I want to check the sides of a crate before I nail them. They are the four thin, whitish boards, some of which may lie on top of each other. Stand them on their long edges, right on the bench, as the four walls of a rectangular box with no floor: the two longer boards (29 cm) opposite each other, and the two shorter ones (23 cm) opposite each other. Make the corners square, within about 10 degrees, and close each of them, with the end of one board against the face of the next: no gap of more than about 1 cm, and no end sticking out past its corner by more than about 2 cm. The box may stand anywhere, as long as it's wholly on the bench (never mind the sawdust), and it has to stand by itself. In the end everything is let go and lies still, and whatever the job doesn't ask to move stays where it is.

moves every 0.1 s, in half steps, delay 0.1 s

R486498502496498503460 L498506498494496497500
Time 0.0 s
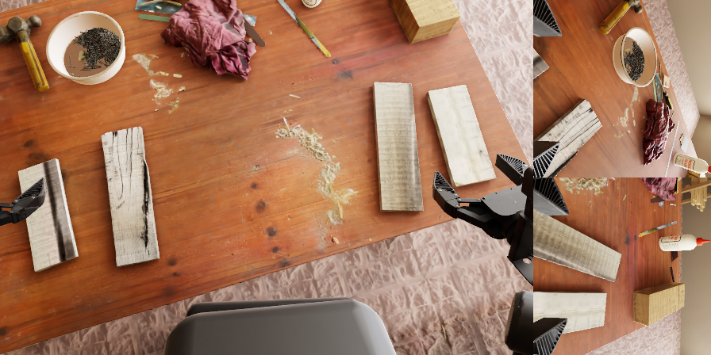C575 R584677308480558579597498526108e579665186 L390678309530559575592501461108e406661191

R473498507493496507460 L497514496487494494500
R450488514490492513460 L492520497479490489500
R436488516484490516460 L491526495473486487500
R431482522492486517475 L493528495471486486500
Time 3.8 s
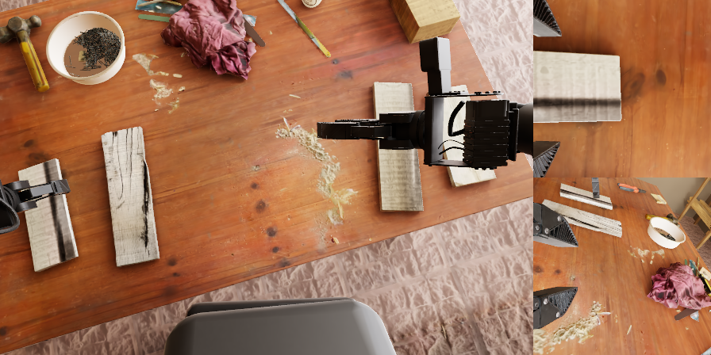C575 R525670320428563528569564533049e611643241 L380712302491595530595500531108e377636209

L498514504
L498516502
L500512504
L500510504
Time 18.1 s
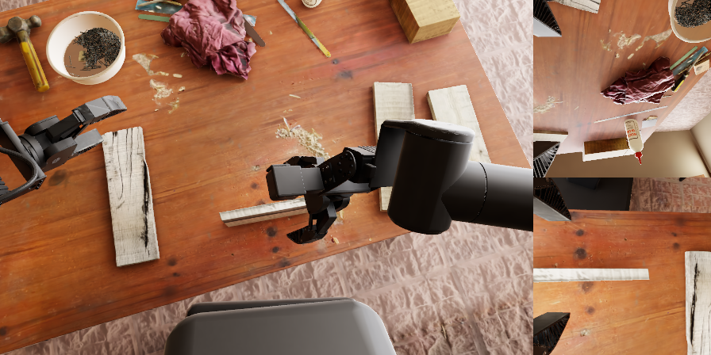C575 R505691290453588492485501599103e608620263 L435667327554558560562424518108e386648213

R552458536502524498500
R554480533500524496500e523500473
R553494529498524498500e522508470
R559508529498528500500
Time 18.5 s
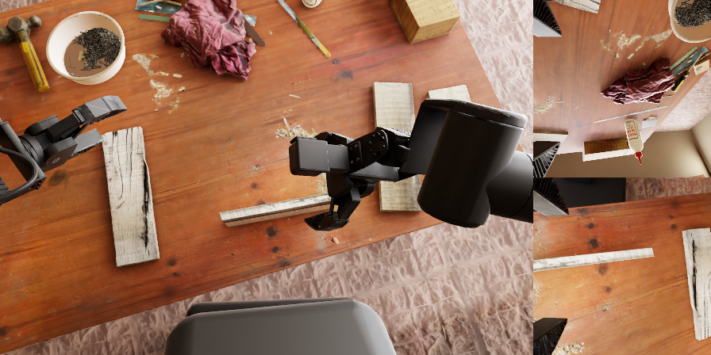C575 R514682296454589500500500600108e613617259 L435667327554558560562424518108e386648213

R557512527498526498500
R557512527497524496500
R561514531496528498500
R557512531498526498500
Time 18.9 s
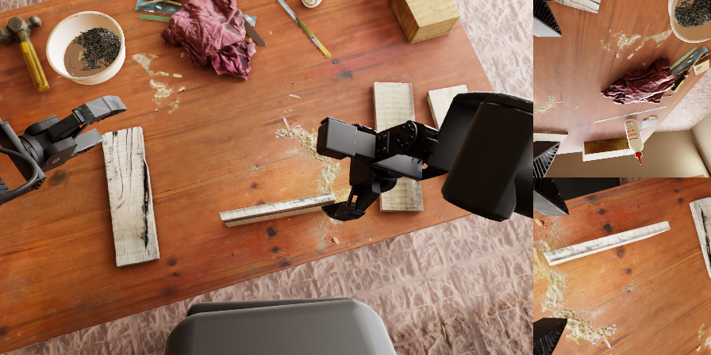C575 R525684302456589506518502598108e617617253 L435667327554558560562424518108e386648213

R559512527498526496500
R563512530497528496500
R557512529496524498500
R557512529498524498500
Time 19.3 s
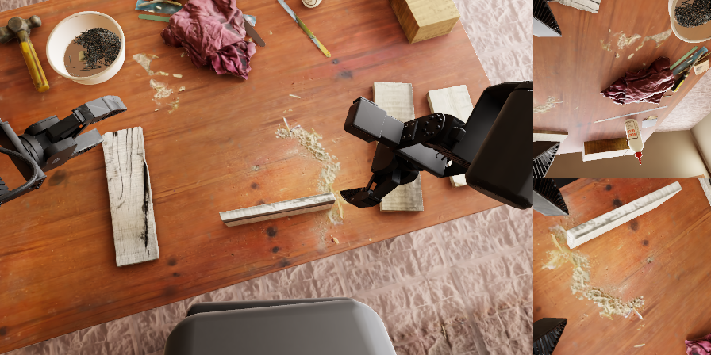C575 R536686308459590513536503593108e620616249 L435667327554558560562424518108e386648213

R563514532498528498500
R557512527498526498500
R557512527496526498500
R563514530497528496500
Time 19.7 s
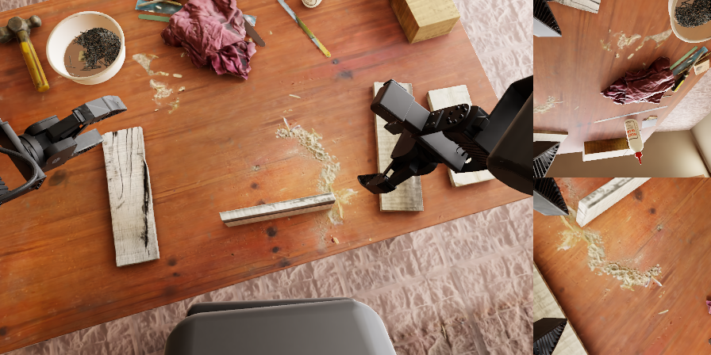C575 R547688315463591519552503585108e621616246 L435667327554558560562424518108e386648213

R559512527498524496500
R557512525498524498500
R563512532496528498500
R557512529496526498500
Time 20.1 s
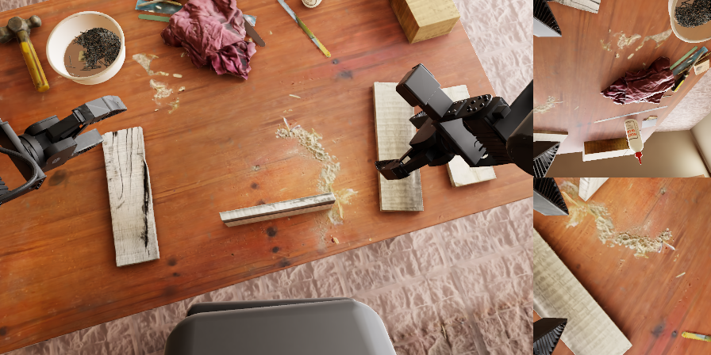C575 R559690320469592524567503574108e622616245 L435667327554558560562424518108e386648213

R553512529498526498500
R559514529498528498500
R553512525498524498500
R553512525496524498500
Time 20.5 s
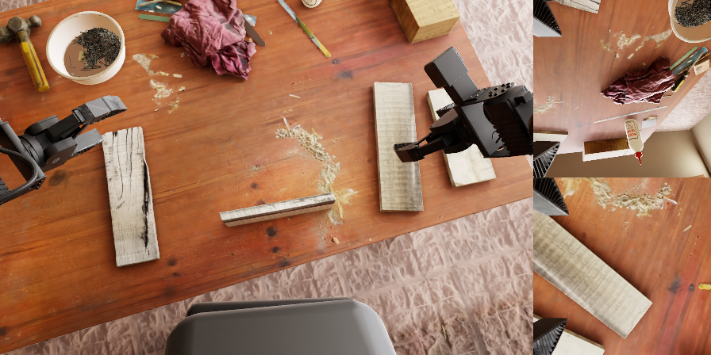C575 R571693327476593528580503560108e622617245 L435667327554558560562424518108e386648213

R559514529496526498500e497496510
R551510528498524498500e497494508
R555510529498524498500
R561512531498528498500
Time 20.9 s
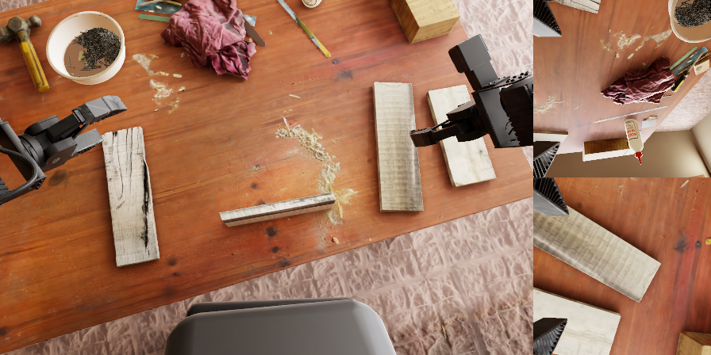C575 R582695332483594529589502545108e621617246 L435667327554558560562424518108e386648213

R553510529498524498500
R549514528498524498500
R553518531498526498500
R551520528498524498500
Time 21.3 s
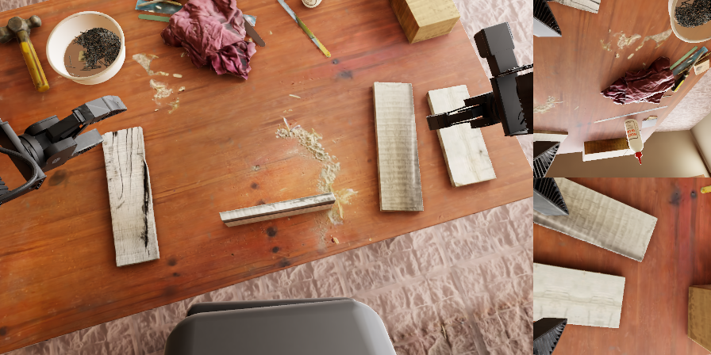C575 R594698338490595531596501527108e619618249 L435667327554558560562424518108e386648213

R528510517500514500500
R509518507
R507530505500504500500
R508536501
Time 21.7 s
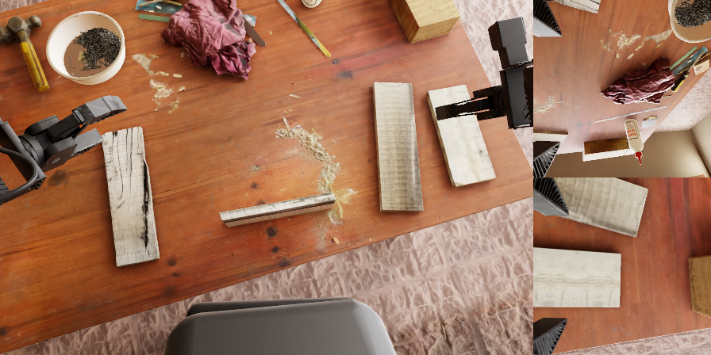C575 R599701342493595532598501519108e618619251 L435667327554558560562424518108e386648213

R506530501498502500500e497500506
R504524500e497496506
R508518501498502498500
R510514501
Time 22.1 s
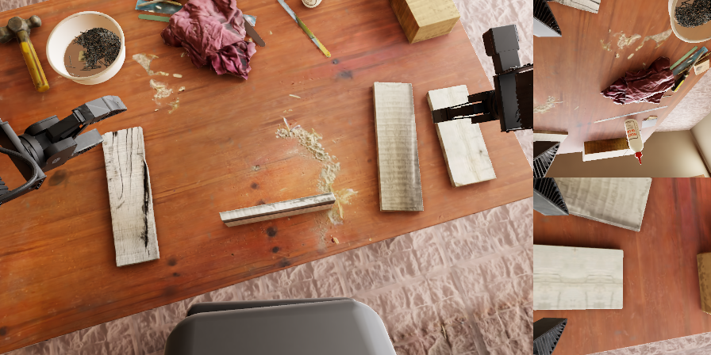C575 R600706342494595531599501517108e617620251 L435667327554558560562424518108e386648213

R504512500500502498500
R502512500
R502516500
R502514500500502500500
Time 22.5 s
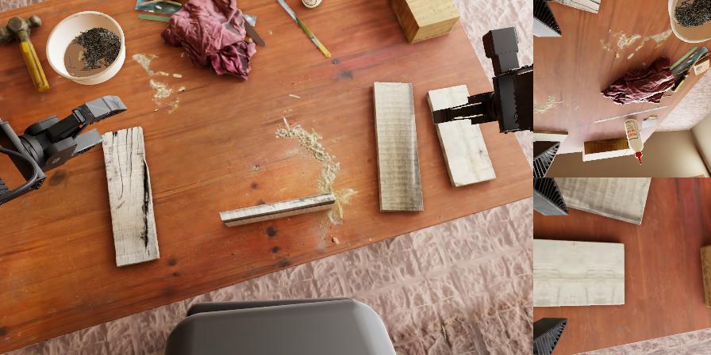C575 R601708342495595531599500516108e617621252 L435667327554558560562424518108e386648213

R500510498
R500506498
hold
hold
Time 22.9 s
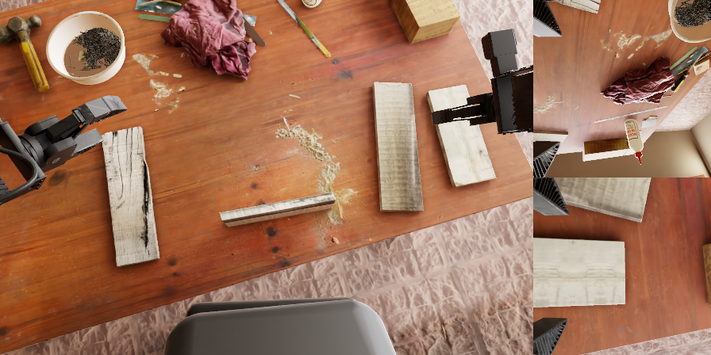C575 R601709342495595531599500515108e616621252 L435667327554558560562424518108e386648213

R500512502
R500522504
R500526502
R500522502
R500518502
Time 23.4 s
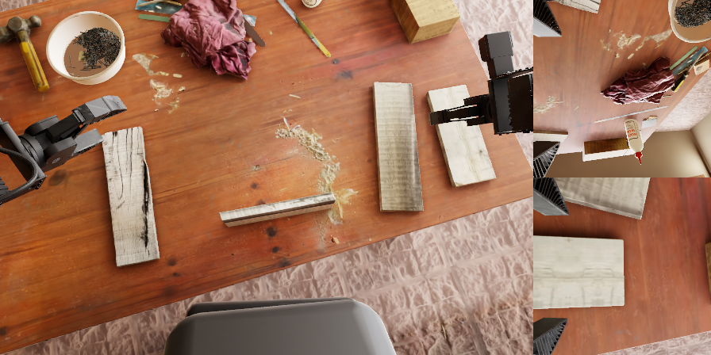C575 R601713343495595531599500515108e615623253 L435667327554558560562424518108e386648213

R500516502
R500516500
R500514500
R500514500
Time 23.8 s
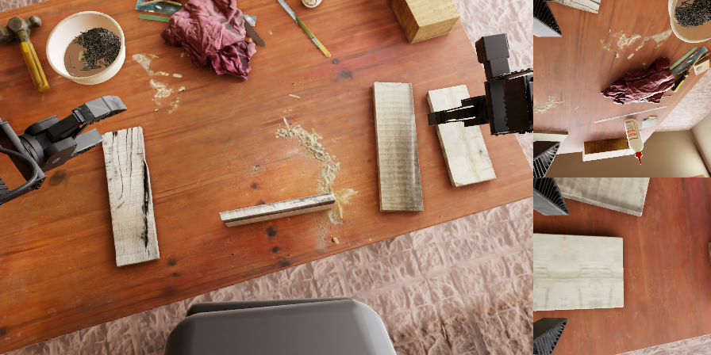C575 R601715344495595531599500515108e614624253 L435667327554558560562424518108e386648213

R500512500
R500508498
R500504498
hold
